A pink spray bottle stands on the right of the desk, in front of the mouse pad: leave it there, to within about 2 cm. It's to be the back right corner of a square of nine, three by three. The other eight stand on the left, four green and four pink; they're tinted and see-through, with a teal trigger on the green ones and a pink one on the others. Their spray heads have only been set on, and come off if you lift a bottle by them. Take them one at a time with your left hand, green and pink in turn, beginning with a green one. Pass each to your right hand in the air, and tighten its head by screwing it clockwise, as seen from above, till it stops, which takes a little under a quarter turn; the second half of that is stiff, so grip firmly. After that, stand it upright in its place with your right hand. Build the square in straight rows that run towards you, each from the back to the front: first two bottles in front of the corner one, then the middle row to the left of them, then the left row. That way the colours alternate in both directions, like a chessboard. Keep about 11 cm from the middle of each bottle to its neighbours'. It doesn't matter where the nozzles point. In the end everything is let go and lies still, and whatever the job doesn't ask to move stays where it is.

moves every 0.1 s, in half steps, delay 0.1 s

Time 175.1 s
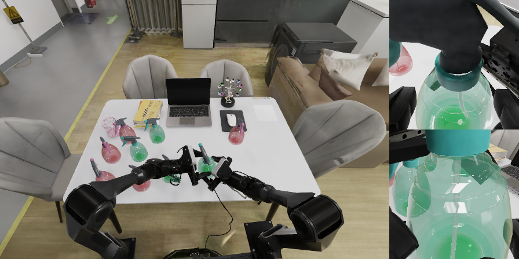C549 R513679351427532560558482580081 L512670348589535529525516405071

L500500500502500500520
L500500500502500500520
L500502500502500500515
hold
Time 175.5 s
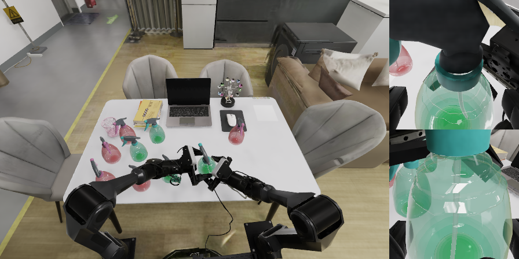C549 R512679351427531560557481580081 L512670348589535530525517405089

hold
hold
hold
L484496495
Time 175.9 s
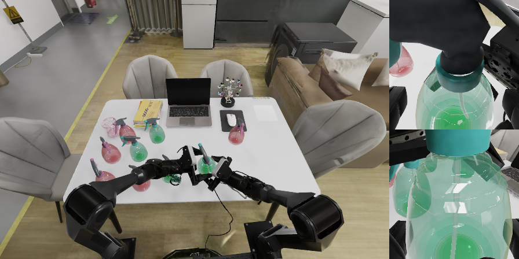C549 R512679351427531560557481580081 L512670348589535530525517405089

L468490491
L443480481
L427470475
L427468475
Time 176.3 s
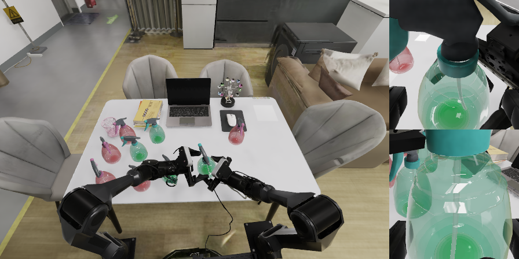C549 R512679351427531560557481580081 L505668346589535529525516405089

R496506504502500496490 L439466473494490496500
R490512510508498492490 L449466472488478491500
R488516509511496488490 L465472478481466487500
R486514509511494488490 L478480489477458485500
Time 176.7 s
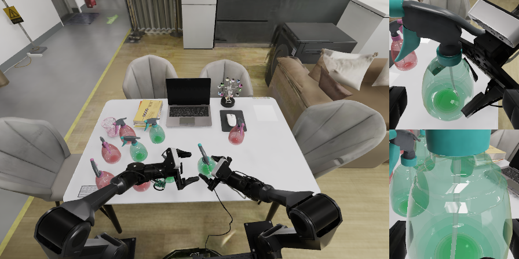C549 R512681352428533561557477579081 L497661340588532534532513406089

R484508509510494492490 L486488497471454483500
R482504509510496494490 L488490499469454483500
R482504509512496495490 L484492501469454485500
R482502509512496493490 L484494501467456486500
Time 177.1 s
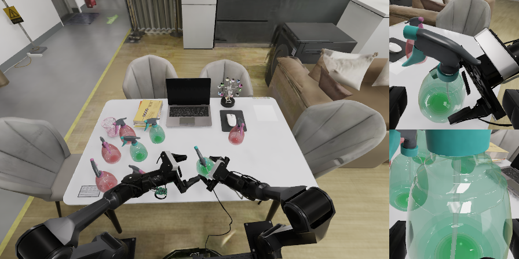C549 R511683353429534561554471579081 L496658337582529550553496415089

R482502509512494493490 L482498503464458488493
R482502509512494493490 L484500503464462490493
R482502509510494494490 L486502505464464492491
R482502507510494494490 L490496508466466494494
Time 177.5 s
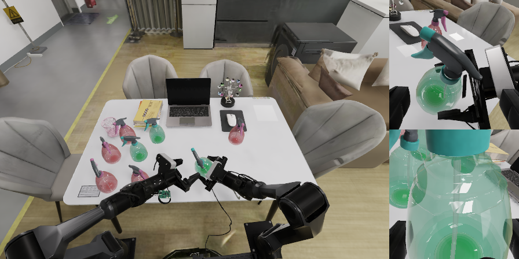C549 R509685354429534562551465578081 L493658337571536561570475433081

R482500507512496495490 L494492510466466494491
R482500507512496495490 L496490510468468497494
R482500509512496495490 L496492510470468497492
R482500507512494495490 L495494512470470499494
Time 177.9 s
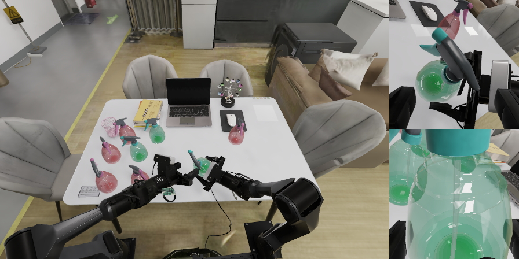C549 R508687355430535562549460577081 L492657336561546565579459454070

R482498507512494495490 L495498514468470499492
R480498507512494495490 L495502516466472502494
R480498507512494495490 L495504514466472502492
R480498505512494495490 L493504514468474505494
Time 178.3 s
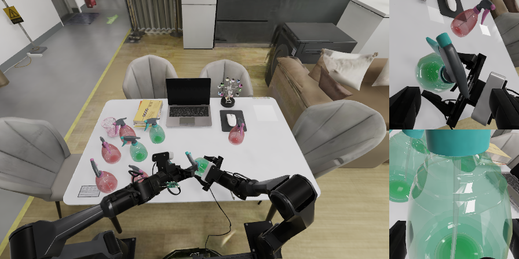C549 R506689356430535563546454576081 L492657336552558563582447480060

R482498505512494495490 L491504512468474505492
R482498505512494495490 L489502514468474505494
R480496507512494495490 L485502515468474507493
R480496505512494497490 L483502517468472507495
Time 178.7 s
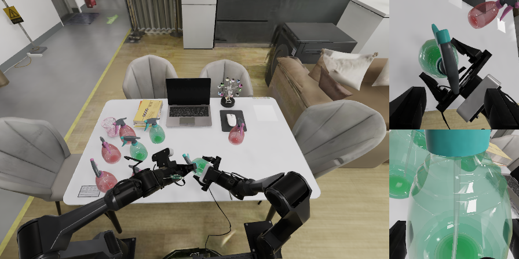C549 R505691357431536563542449575081 L492657335546570555582444504051

R480496505512494497490 L479504517468470509500
R480496505512494497490 L475504517466470508500
R484492503510496496490 L477504517480478509500
R486488501508496500490 L481504519492488510500
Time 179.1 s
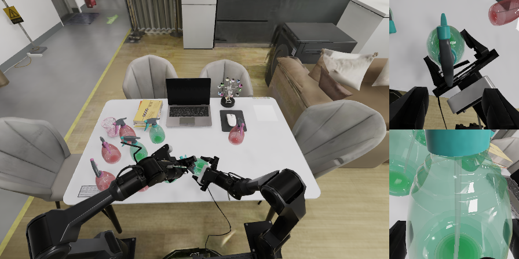C549 R503692358432536564540445574081 L491656334539580545580446527049

R488486501506496502490 L483506519502494510500
R488486499506496502490 L485504521504496510500
R488486499506496502490 L485504521505496512500
R488486499506496502490 L485504521505496512500
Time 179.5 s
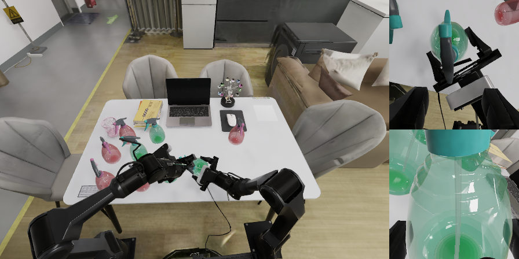C549 R503692358432535564540444573081 L491656334538582543580447529049

R490488500504496502490 L487504519506498510500
R494492500 L489502514504498506500
R496494498 L494500508
R498496498 L496498504
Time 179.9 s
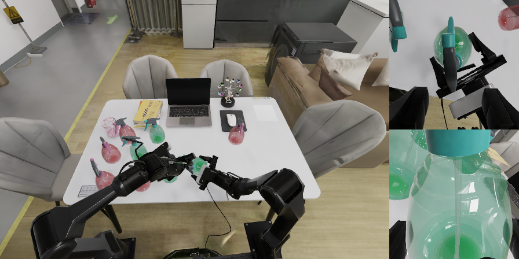C549 R502691359431534564540444572081 L489657336535582545581450529049

R498498498
hold
hold
hold
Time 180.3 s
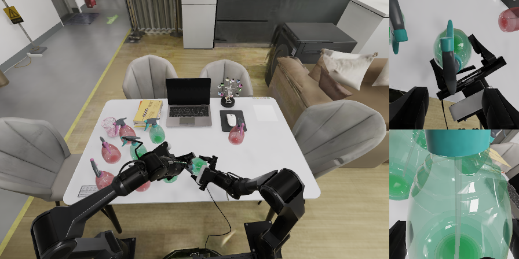C549 R502691358431534564539443573081 L489657337534582546582450529049

L504522508502496498490
L507538516502490496490
L507540516502490494494
L511540519498492494500
L513532517498492494500
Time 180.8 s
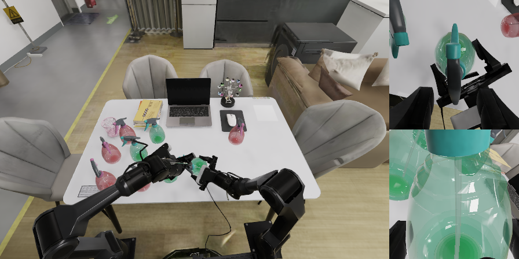C549 R502691358431534564539443573081 L490662339533581548580449532039

L513530515498494494500
L510524510498494494500
L508520508498496496500
L508518508
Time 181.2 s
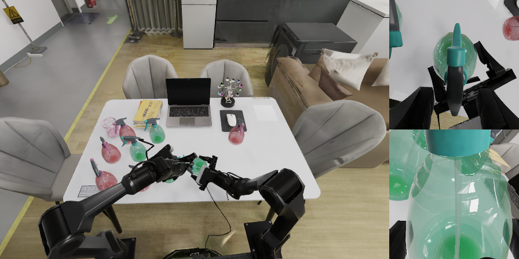C549 R502691358431534564539443573081 L491665341533581548578448535039

L508518508500496496500
L506516508
L504514506
L504514506
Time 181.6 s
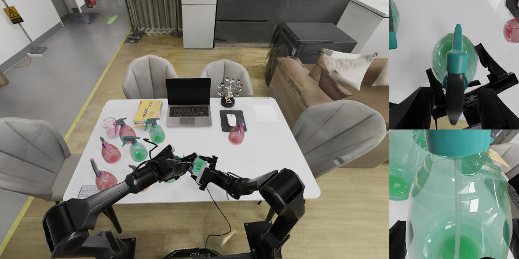C549 R502691358431534564539443573081 L492668343533581548577447537039

L502510502500500498462
L502506500500500498462
L500504498500500498476
L500504498500500498487
